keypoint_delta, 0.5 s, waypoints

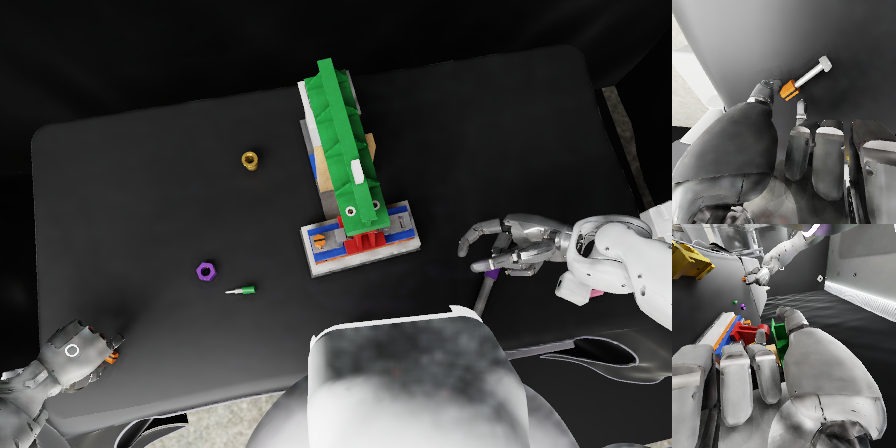R 217 882 150, -89 7 -45, 24 -77 -60, 36, tips -46 -73 197, -42 -118 197, -23 -78 94, -2 -80 88, 17 -86 79. L -434 1076 5, -14 99 8, 45 -1 89, 36, tips -54 73 191, -52 120 192, -27 82 91, -7 83 86, 12 89 76. Camera 1101, 0 97 23, 100 0 0

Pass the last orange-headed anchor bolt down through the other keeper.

R500500500499503503501496497t500499500i500500500m500500500r500500500 L505514497497500495500500504t500500500i500500500
